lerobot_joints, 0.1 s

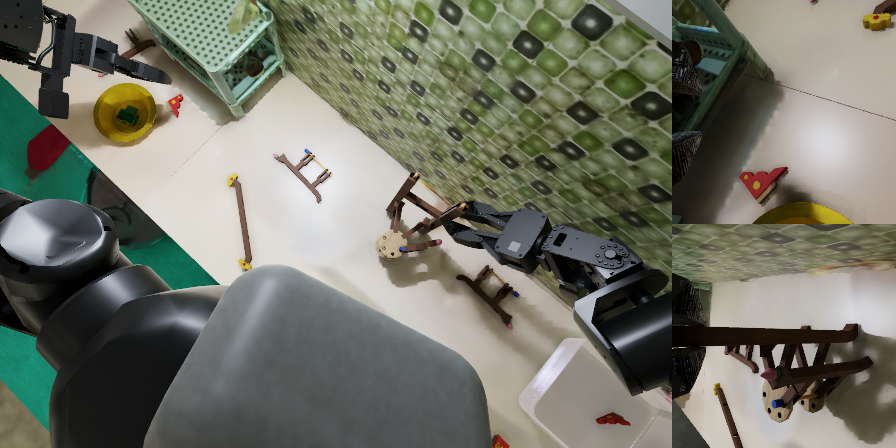R joints 59 -133 -41 -114 113 -3 -32, 380 -40 219, -10 70 -71, -99 -14 0, 16. L joints 123 65 87 -90 -75 -36 28, 225 607 134, 43 -26 -86, -29 87 -41, 29. Camera 160 37 851, 11 10 -99, 67 -74 0
{"right_j1.pos": 59.4, "right_j2.pos": -132.8, "right_j3.pos": -40.5, "right_j4.pos": -113.7, "right_j5.pos": 112.7, "right_j6.pos": -3.4, "right_j7.pos": -31.5, "right_grip.pos": 17, "left_j1.pos": 122.7, "left_j2.pos": 65.0, "left_j3.pos": 87.2, "left_j4.pos": -90.2, "left_j5.pos": -74.7, "left_j6.pos": -35.7, "left_j7.pos": 28.0, "left_grip.pos": 31}

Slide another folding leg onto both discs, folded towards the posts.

{"right_j1.pos": 59.4, "right_j2.pos": -132.8, "right_j3.pos": -40.5, "right_j4.pos": -113.7, "right_j5.pos": 112.7, "right_j6.pos": -3.4, "right_j7.pos": -31.5, "right_grip.pos": 0, "left_j1.pos": 124.5, "left_j2.pos": 68.4, "left_j3.pos": 86.2, "left_j4.pos": -84.6, "left_j5.pos": -88.7, "left_j6.pos": -26.6, "left_j7.pos": 30.2, "left_grip.pos": 30}
